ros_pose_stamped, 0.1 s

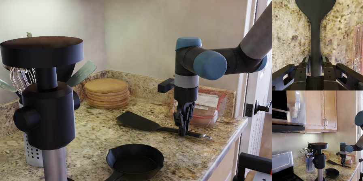R 521 -251 22, 0 1 -100, 4 -100 -1, 23. Camera 157 606 465, 51 -80 -32, -84 -54 0
pose: {position: {x: 0.5211, y: -0.2508, z: 0.0220}, orientation: {x: -1.000, y: -0.021, z: 0.001, w: 0.004}}
gripper: {position: 0.0232}

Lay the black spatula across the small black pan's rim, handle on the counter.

pose: {position: {x: 0.5216, y: -0.2496, z: 0.0408}, orientation: {x: -1.000, y: -0.023, z: 0.001, w: 0.004}}
gripper: {position: 0.0001}
